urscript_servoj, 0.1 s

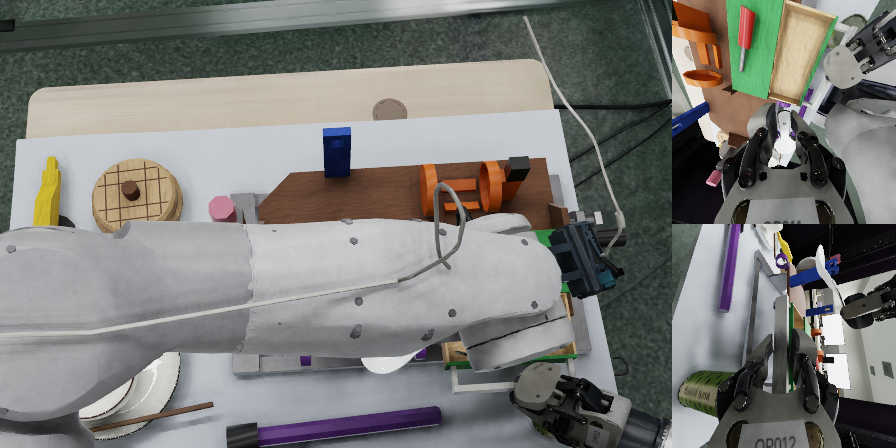R joints -25 8 -29 -131 -112 19 -17, 269 -151 143, 50 84 -23, 42 0 91, 22. L joints -25 -88 16 -98 -21 14 -62, 330 -99 232, 18 -13 -98, -95 -27 -14, 17. Camera 129 62 1014, 37 -3 -93, -7 -100 0
servoj([-0.4422, 0.1483, -0.5064, -2.2844, -1.9497, 0.3245, -0.2951]) # right
rq_move(210) # right
servoj([-0.4286, -1.5406, 0.2784, -1.7046, -0.3593, 0.2427, -1.0798]) # left
rq_move(220) # left

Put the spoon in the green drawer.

rq_move(255) # right
servoj([-0.3435, -1.6974, 0.2736, -1.4587, -0.3207, -0.0339, -1.0801]) # left
rq_move(255) # left
